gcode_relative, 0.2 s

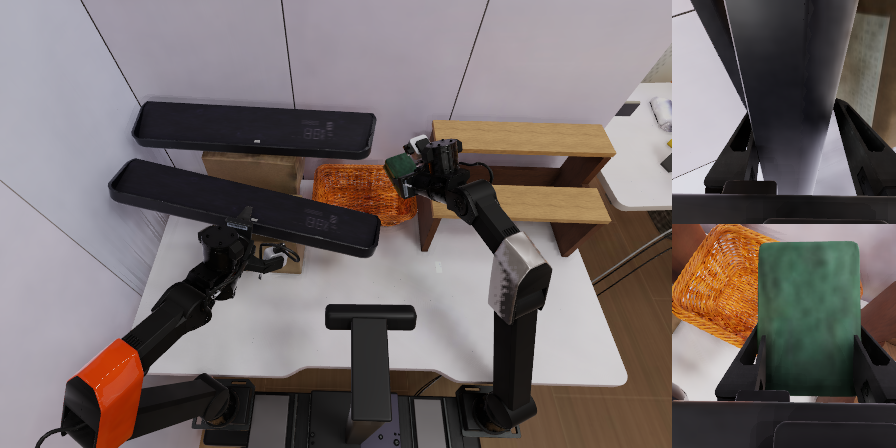R 479 -111 224, 72 36 -59, 44 -90 0, 51. L 317 245 257, 94 -3 -35, -33 22 -92, 53. Camera -111 40 901, 55 2 -84, 2 -100 -1

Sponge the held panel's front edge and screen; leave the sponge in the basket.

T1 G91 G1 X14.1 Y11.5 Z-35.1 A-1.0 B2.5 C-0.1 S10.1
T2 G91 G1 X16.2 Y9.0 Z3.3 A-5.6 B-0.4 C2.1 S11.7
